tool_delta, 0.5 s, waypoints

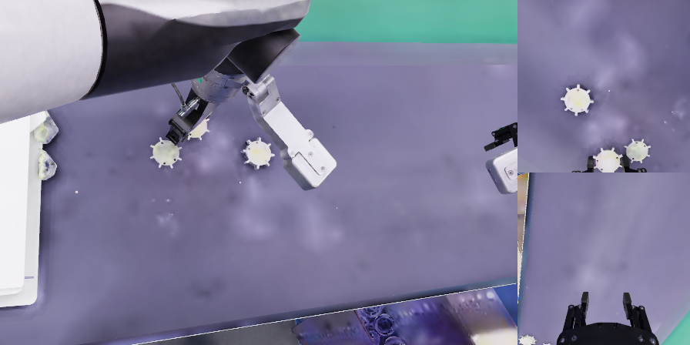R 529 597 205, 0 100 0, -44 0 90, 50. L 103 663 246, 0 100 0, -66 0 -75, 40. Camera 697, 27 93 26, 96 -28 0

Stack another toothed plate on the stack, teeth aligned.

R500500501500500501499 L551475490500501435493
